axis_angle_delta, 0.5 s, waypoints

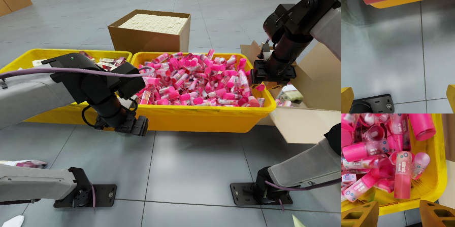R 289 -311 261, 22 -14 -96, -21 -97 9, 42. L 162 158 183, 16 -3 -99, -18 -98 0, 94. Camera -87 13 566, 64 -1 -77, -1 -100 0

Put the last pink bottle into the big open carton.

right position: 0.0 -1.2 -8.3; rotation: -0.49 0.73 -0.49 9.1; gripper: 4.1
left gripper: 9.4
